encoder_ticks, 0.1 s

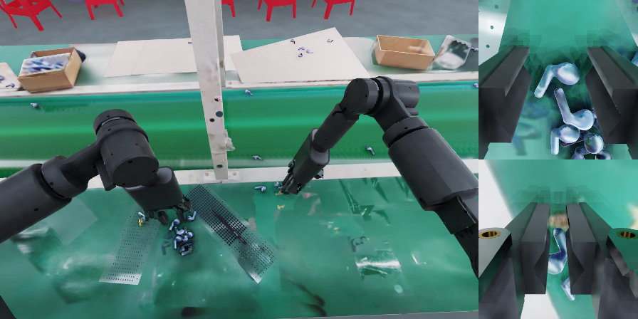R joints -31 93 75 -33 22 87 112, 636 -171 25, 5 19 -98, -98 21 -1, 9. L joints -136 -103 147 -62 -32 98 -69, 541 137 23, 0 -1 -100, 21 -98 1, 33. Torso joints 111. Base. Camera 308 -45 613, 58 1 -81, 1 -100 -1
1699,3102,2901,1670,2299,3040,3324,9,499,878,3719,1340,1682,3164,1268,33,111,0,0,2048

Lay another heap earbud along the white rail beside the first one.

1699,3103,2902,1679,2297,3034,3321,1,500,878,3719,1341,1683,3163,1269,35,111,0,0,2048
